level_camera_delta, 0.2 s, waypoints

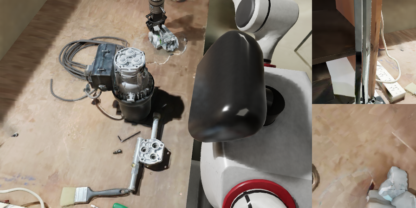R 2 650 817, -1 94 34, 85 -17 50, 31. L -127 472 -157, -67 57 47, 57 0 82, 63. Camera 736, 0 84 54, 100 0 0

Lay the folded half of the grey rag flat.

R502510500500500499501
